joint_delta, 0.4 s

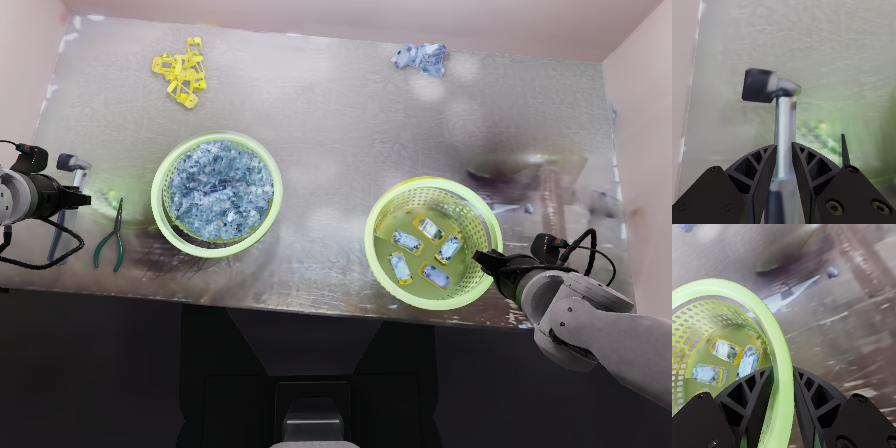R joints -12 -1 -38 -124 119 -5 -34, 306 -303 81, 48 6 -88, -38 -89 -26, 15. L joints 16 -22 26 -78 -99 29 5, 437 437 41, 34 -2 -94, -8 -100 0, 21. Camera 150 1 869, 27 -5 -96, -1 -100 4

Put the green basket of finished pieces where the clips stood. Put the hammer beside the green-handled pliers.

R490486492513496485512485 L526491484521511492489479
